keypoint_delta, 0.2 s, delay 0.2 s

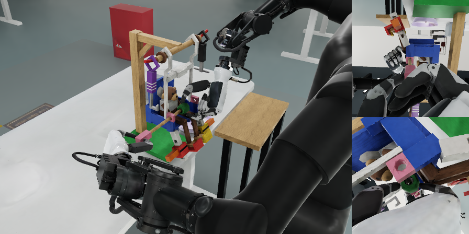R 32 508 821, -92 25 -29, 36 83 -42, 32, tips -3 103 203, -6 158 209, -16 119 142, -33 121 143, -50 129 144. L -83 508 671, 57 15 81, -82 3 57, 19, tips 40 112 198, 44 155 201, 41 120 137, 59 123 134, 77 131 132. Camera 686, 1 55 84, 100 -1 0

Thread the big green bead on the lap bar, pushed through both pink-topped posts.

R500500501512528488489475514t500500500i500500500r500500500 L505501507517499489486500510t500500500i500499500
